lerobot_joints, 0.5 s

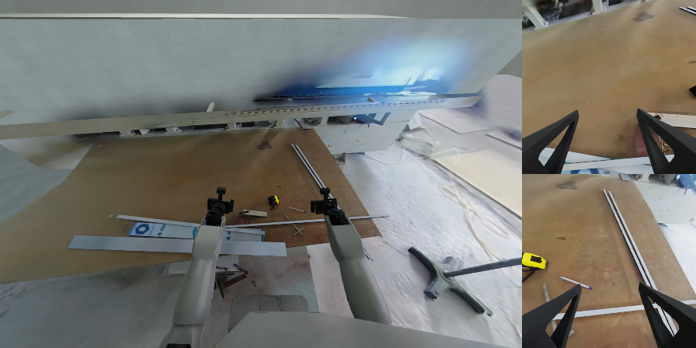R joints 6 -8 0 98 -1 -41 0, 588 -282 174, 77 -6 -64, 2 -99 12, 89. L joints -7 8 -1 -98 -1 39 0, 592 275 178, 79 7 -61, -3 -99 -15, 89. Torso joints -275. Base. Camera 159 59 912, 65 0 -76, 0 -100 0
{"right_j1.pos": 6.5, "right_j2.pos": -8.5, "right_j3.pos": 0.1, "right_j4.pos": 97.7, "right_j5.pos": -1.0, "right_j6.pos": -40.9, "right_j7.pos": 0.2, "right_grip.pos": 99, "left_j1.pos": -6.6, "left_j2.pos": 8.0, "left_j3.pos": -0.8, "left_j4.pos": -97.9, "left_j5.pos": -0.8, "left_j6.pos": 39.0, "left_j7.pos": 0.0, "left_grip.pos": 99, "t1.pos": -275.0, "forward.pos": 0.0, "left.pos": 0.0, "turn_left.pos": 0.0}

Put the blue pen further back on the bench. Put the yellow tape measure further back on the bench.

{"right_j1.pos": 6.5, "right_j2.pos": -8.5, "right_j3.pos": 0.1, "right_j4.pos": 97.7, "right_j5.pos": -1.0, "right_j6.pos": -40.9, "right_j7.pos": 0.2, "right_grip.pos": 99, "left_j1.pos": -6.6, "left_j2.pos": 8.0, "left_j3.pos": -0.8, "left_j4.pos": -97.9, "left_j5.pos": -0.8, "left_j6.pos": 39.0, "left_j7.pos": 0.0, "left_grip.pos": 99, "t1.pos": -275.0, "forward.pos": 25.4, "left.pos": 0.0, "turn_left.pos": 0.0}
